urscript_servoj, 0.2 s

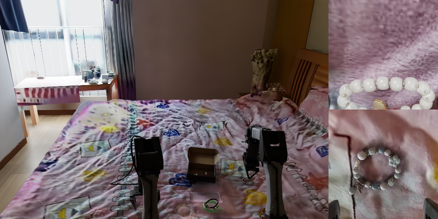R joints -8 125 105 -67 -2 93, 433 -287 92, 6 3 -100, -98 19 -6, 74. L joints 6 100 57 -52 0 6, 261 260 47, -9 -1 -100, 0 -100 1, 89. Camera -704 233 897, 93 -6 -36, -6 -100 0
servoj([-0.1425, 2.1805, 1.8350, -1.1666, -0.0310, 1.6156]) # right
rq_move(62) # right
servoj([0.1086, 1.7411, 0.9907, -0.9116, -0.0004, 0.1086]) # left
rq_move(23) # left

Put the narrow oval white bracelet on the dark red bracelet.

rq_move(65) # right
servoj([0.1092, 1.7452, 0.9853, -0.9028, 0.0006, 0.1091]) # left
